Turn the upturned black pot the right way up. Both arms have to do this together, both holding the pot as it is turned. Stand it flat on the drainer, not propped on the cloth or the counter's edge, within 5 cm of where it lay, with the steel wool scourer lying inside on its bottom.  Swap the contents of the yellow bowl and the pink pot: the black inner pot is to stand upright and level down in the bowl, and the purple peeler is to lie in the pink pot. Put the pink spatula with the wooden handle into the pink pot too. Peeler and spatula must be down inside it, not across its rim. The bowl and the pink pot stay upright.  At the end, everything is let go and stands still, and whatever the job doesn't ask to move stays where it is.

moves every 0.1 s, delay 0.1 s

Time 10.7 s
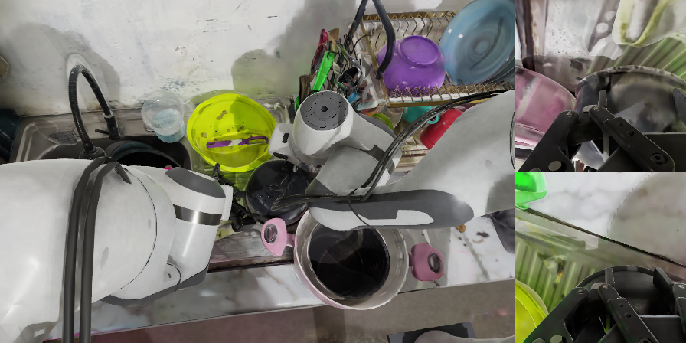C564 R541682338514598515544507410045e588541260 L506687321562575521455512588066e449547241

R464474487503496507500 L541440505504505492500
R460471489506496509500 L538438506507504493500
R454472492510495511500 L535440509511504496500
R449475494513495514500 L533442511515505497500
R443476494514496516500 L529444513516506498500
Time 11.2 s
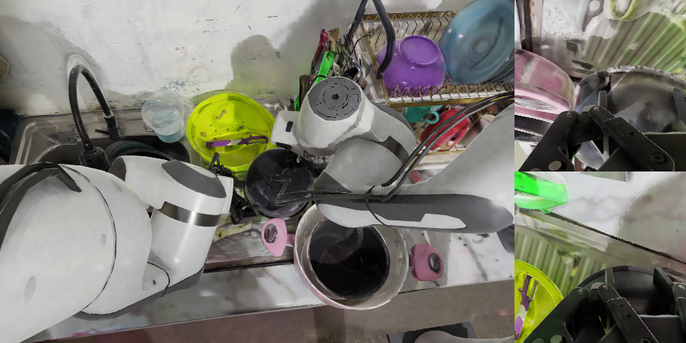C564 R540671340512597522544514411045e593538255 L505676323559576527454505589066e443542236

R440477495514496517500 L528445514517507497500
R441472496507496514500 L526442513511507494500
R443468496501496510500 L525438512505507492500
R446468496496496507500 L525439510499507490500
R448469495492496504500 L525442508495506489500
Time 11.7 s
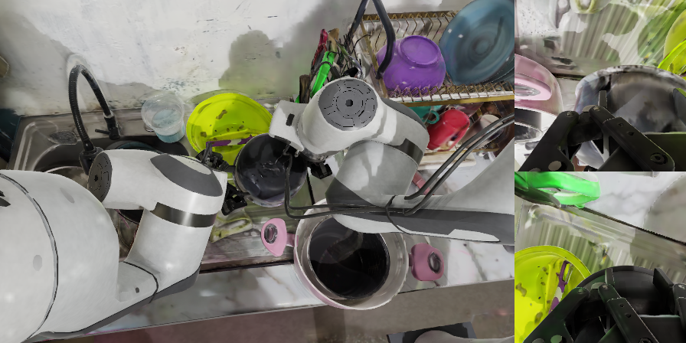C564 R534661344504594533542528414045e597537251 L499666328555576535455492589066e437539231

R450477492491495503500 L526451505493505489500
R452484490490495502500 L527458503492505489500
R455493488493495503500 L529467501494505490500
R456499488495495504500 L530474501496504491500
R457504487496495505500 L531478501497504492500
